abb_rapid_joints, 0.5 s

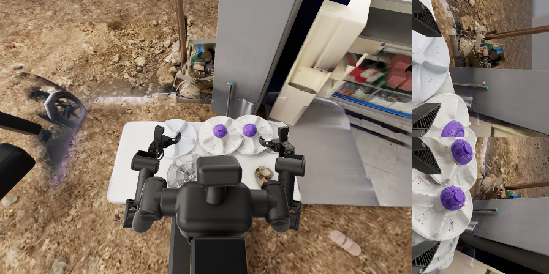R joints 5 -19 -20 -140 -2 77 37, 475 -336 252, 79 20 -58, 26 -97 1, 108. L joints 9 21 7 -131 20 53 -13, 505 245 218, 86 -29 -43, -30 -95 3, 108. Camera -171 41 1383, 48 0 -88, 3 -100 2
T_ROB_R: MoveAbsJ [4.6,-19.3,-20.1,-139.8,-1.6,76.7,36.6], vmax, fine, tool0;
T_ROB_R: g_MoveTo 108.0;
T_ROB_L: MoveAbsJ [8.7,21.2,7.5,-130.6,19.9,52.8,-13.2], vmax, fine, tool0;
T_ROB_L: g_MoveTo 108.0;

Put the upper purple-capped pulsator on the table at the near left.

T_ROB_L: MoveAbsJ [-5.3,17.2,-3.8,-128.2,19.8,69.0,-7.1], vmax, fine, tool0;
